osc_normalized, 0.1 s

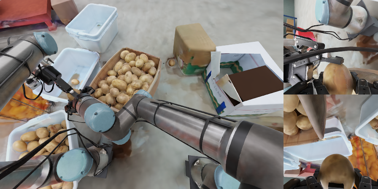R 278 375 454, 42 73 -53, -87 50 0, 64. L 277 373 452, -42 -73 -54, 19 51 -84, 52. Camera 82 17 933, 44 8 -90, 11 -99 -4

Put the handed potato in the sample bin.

[0.000, 0.000, 0.000, 0.000, 0.000, 0.000, 0.33, 0.000, 0.000, 0.000, 0.000, 0.000, 0.000, 0.73]
